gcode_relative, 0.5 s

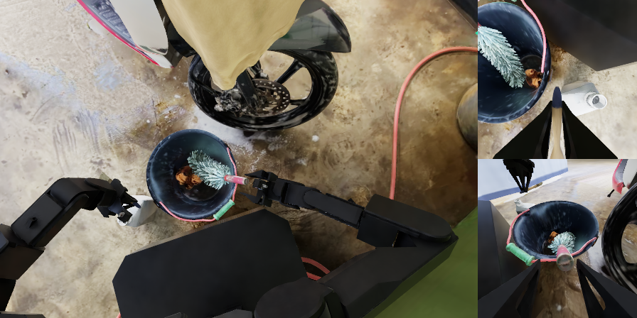R 283 -210 277, 49 73 -48, 82 -56 -3, 57. L 349 156 273, -28 -33 -90, -57 81 -12, 15. Camera 245 -178 1155, 14 -4 -99, -33 -95 -1

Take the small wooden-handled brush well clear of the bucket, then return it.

T1 G91 G1 X-24.3 Y-36.1 Z37.0 A0.1 B-0.1 C-0.1 S57.6
T2 G91 G1 X-29.2 Y-132.6 Z0.5 A-3.1 B1.3 C1.3 S0.0
